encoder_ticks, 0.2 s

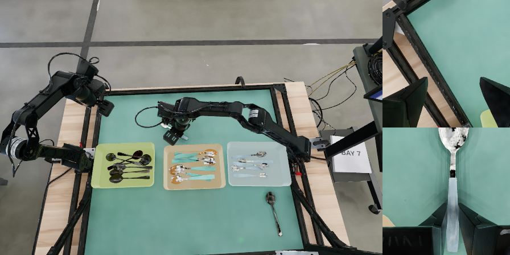R joints -17 144 124 -59 -5 21, 139 47 20, -2 19 -98, 80 -59 -13, 12. L joints 71 77 57 -63 -1 10, 227 387 129, 12 -3 -99, -48 -87 -3, 60. Camera -254 4 988, 40 -2 -92, -5 -100 0
1852,3690,3463,1373,1996,2286,12,2861,2927,2697,1330,2041,2167,60

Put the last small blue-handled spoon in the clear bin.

1854,3656,3518,1287,1996,2281,0,2861,2927,2697,1330,2041,2167,60
